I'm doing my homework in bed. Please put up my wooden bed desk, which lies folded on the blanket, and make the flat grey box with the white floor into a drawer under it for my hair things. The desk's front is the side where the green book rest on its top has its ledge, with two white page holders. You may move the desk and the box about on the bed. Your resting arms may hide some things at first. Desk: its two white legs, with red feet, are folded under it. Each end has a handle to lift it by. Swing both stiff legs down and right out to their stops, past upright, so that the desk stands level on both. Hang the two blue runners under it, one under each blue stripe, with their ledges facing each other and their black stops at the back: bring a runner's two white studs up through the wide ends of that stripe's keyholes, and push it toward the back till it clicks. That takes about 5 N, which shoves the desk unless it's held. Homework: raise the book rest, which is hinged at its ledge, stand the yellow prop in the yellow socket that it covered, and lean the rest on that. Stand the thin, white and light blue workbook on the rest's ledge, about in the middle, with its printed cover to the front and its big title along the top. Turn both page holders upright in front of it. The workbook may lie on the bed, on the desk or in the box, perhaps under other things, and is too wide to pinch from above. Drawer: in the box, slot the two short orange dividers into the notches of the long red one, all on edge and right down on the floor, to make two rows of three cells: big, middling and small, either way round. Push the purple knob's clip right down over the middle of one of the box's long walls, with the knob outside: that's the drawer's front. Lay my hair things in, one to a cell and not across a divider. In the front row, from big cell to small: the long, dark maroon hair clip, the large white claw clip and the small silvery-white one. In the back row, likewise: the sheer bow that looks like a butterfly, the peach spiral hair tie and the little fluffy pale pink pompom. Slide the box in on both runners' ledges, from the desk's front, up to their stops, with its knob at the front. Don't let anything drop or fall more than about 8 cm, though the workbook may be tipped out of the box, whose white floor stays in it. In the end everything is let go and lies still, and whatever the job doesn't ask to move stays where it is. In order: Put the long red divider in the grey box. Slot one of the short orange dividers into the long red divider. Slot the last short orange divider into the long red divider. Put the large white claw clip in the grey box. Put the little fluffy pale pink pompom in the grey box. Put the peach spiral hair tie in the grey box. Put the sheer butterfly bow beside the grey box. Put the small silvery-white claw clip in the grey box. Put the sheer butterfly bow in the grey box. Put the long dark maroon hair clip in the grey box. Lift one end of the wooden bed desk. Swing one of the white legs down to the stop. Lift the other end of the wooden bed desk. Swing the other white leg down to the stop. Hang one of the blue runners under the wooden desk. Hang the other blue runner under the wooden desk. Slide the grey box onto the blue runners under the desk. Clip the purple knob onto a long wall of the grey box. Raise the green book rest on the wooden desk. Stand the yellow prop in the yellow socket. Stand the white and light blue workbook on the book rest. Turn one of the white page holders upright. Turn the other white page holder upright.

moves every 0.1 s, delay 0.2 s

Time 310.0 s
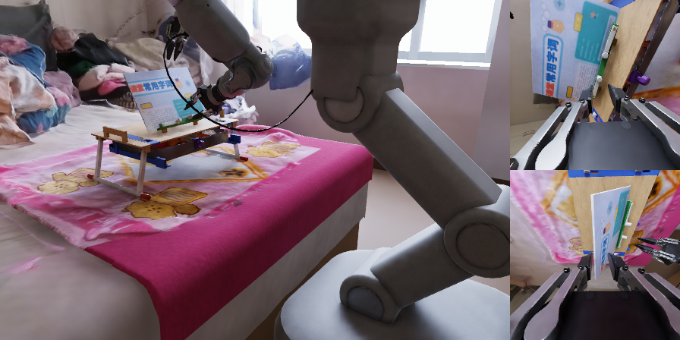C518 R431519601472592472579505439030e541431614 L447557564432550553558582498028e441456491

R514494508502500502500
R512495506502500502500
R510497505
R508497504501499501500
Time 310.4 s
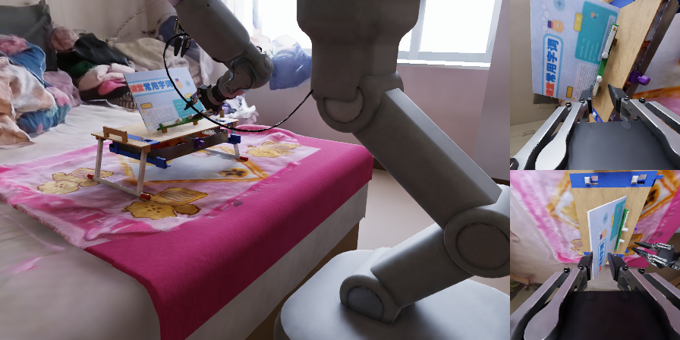C518 R436516603469591474579509440030e548428618 L447557564432550553558582498028e441456491

R506498504
R506498504501500501500
R506498504
R506498504501500501500
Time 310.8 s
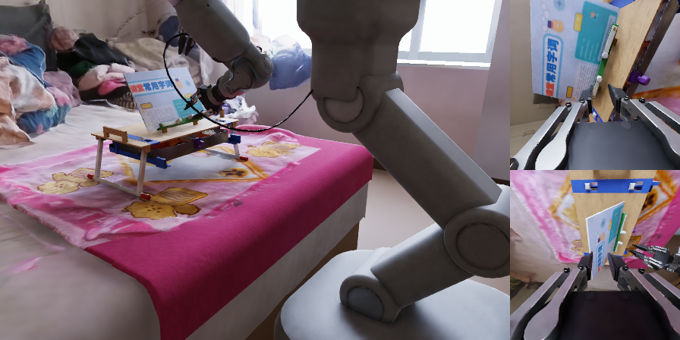C518 R439515605468591475579511440030e552426620 L447557564432550553558582498028e441456491

R504499503
R502500501
hold
hold
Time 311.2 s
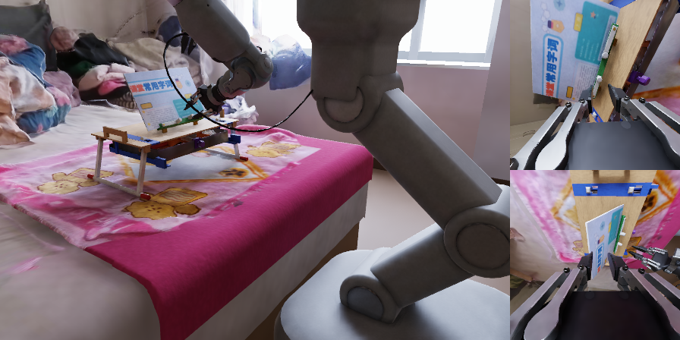C518 R441515606467591475579512440030e554426621 L447557564432550553558582498028e441456492

hold
L490507509
L481515518
L483511514
L485509511
L485512512
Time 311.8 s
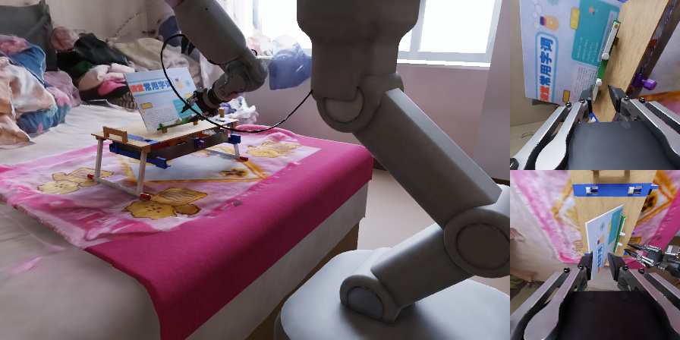C518 R441515606467591475579512440030e554426621 L442561568431550553558582498028e441457493

L488507508501500501485e500507499
L496502503500500501485e499506497
L499502499500499500489
L498501499
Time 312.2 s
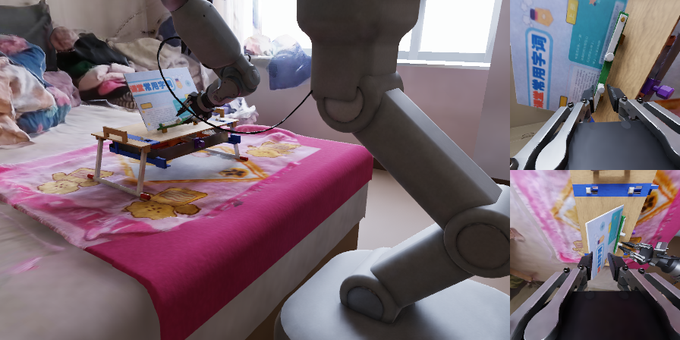C518 R441515606467591475579512440030e554426621 L439564571432549554557582498016e441458493

L498501498
L498501499
L498501499
L495495500505496496500
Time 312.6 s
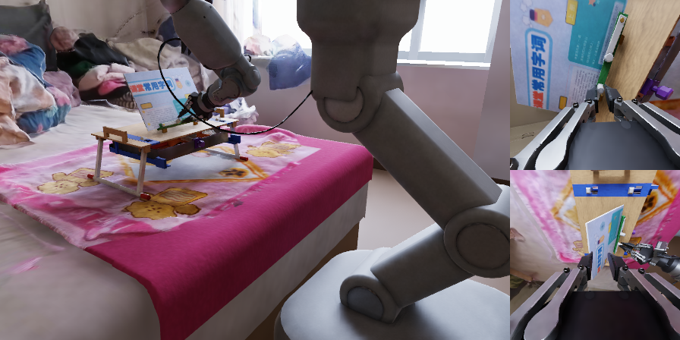C518 R441515606467591475579512440030e554426621 L439563572432549554557582498013e441459492

L492490501510493492500
L491486501511492491500
L492485502511492491500
L492485501512491491500e495505473
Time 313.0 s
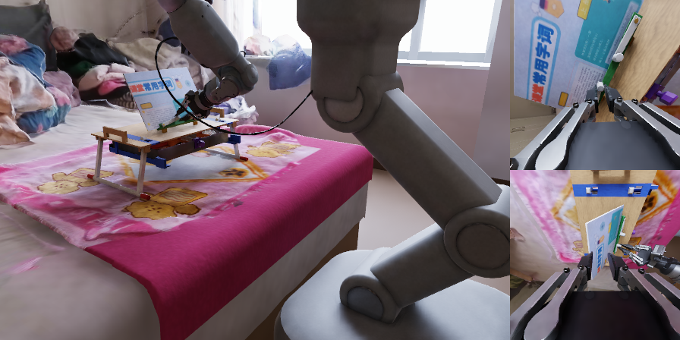C518 R441515606467591475579512440030e554426621 L436561571431549553564576512013e440459487

L492486500513492491500e496508471
L492489498513492490500
L492490496512492490500
L491491494512492491500
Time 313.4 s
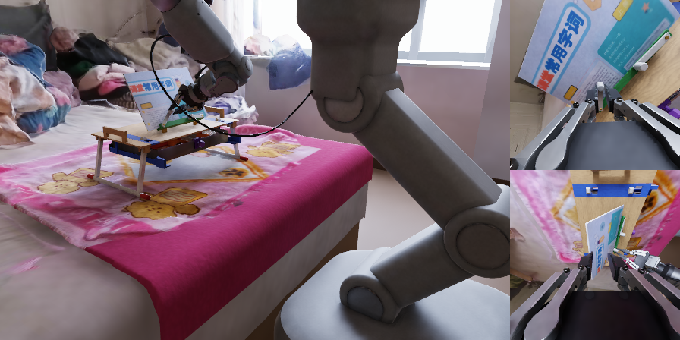C518 R441515606467591475579512440030e554426621 L431556571431549554570563533013e438461476

L491492493511492491500
L491494492511492490500
L491494491512492490500e502511470
L491496490512491491500e503513470
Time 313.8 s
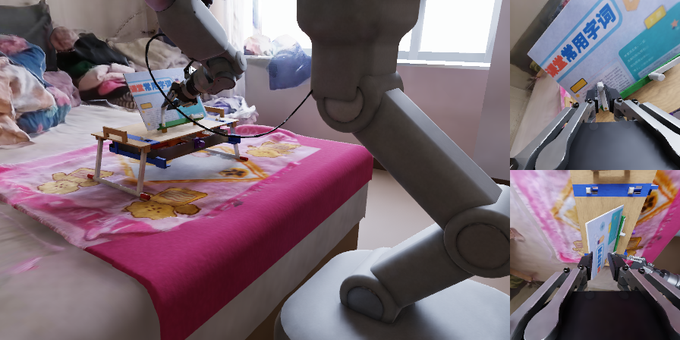C518 R441515606467591475579512440030e554426621 L427553568431549554573545551013e438462466

L492498489512491491500
L497499495507496495515
L500499498502499498515
L502499502500500499510
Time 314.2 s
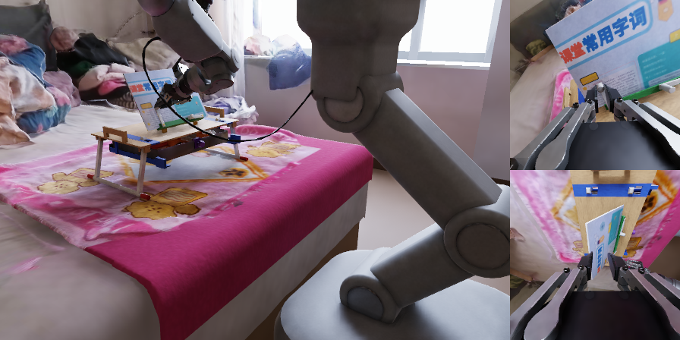C518 R441515606467591475579512440030e554426621 L423552563431549553570529565017e439465457

L502498502
L502498503
L502498503
L501498502
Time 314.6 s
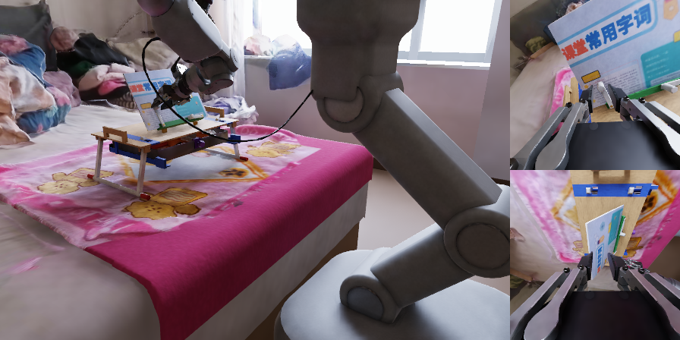C518 R441515606467591475579512440030e554426621 L423552563431550553570528565027e439465456

L511491493
L521485485501500500500
L522492491506496495500
L518501500511492491500
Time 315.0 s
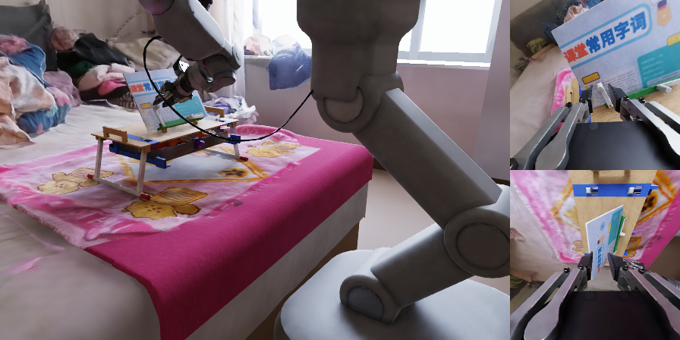C518 R441515606467591475579512440030e554426621 L427548561431549553570528565027e439466456

L516505505513491489500e503524500
L515507506512492489500e504525500
L513507505512491489500
L513507506513491489500
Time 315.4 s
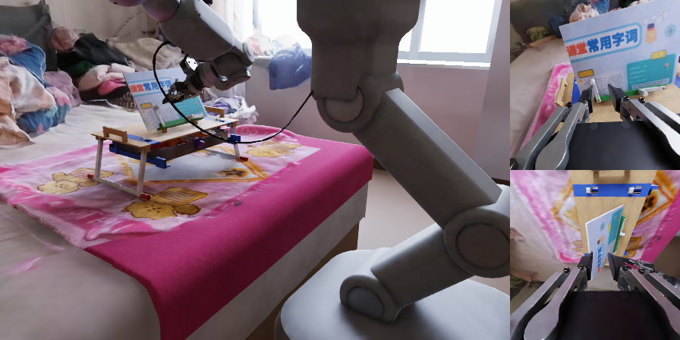C518 R441515606467591476579512440030e554426621 L433548562431549554564506577027e440471455

L513507506513491489500
L512507505512490490500
L512507506512490490500e510534497
L513507507512491490500e514539492
